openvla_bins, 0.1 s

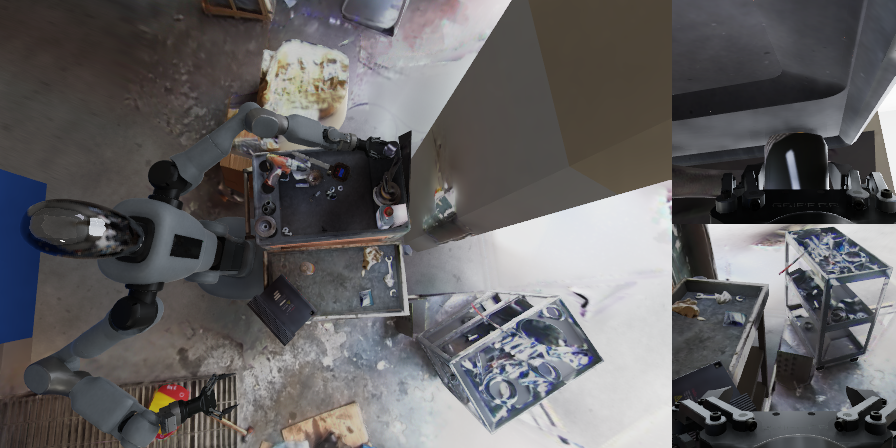R -359 599 1045, 80 -7 60, 21 96 -17, 102. L 249 -341 1347, 94 10 34, 8 -99 8, 59. Camera 1305, 0 -18 -98

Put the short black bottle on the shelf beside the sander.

128 128 128 128 128 128 255 128 128 127 128 128 128 200
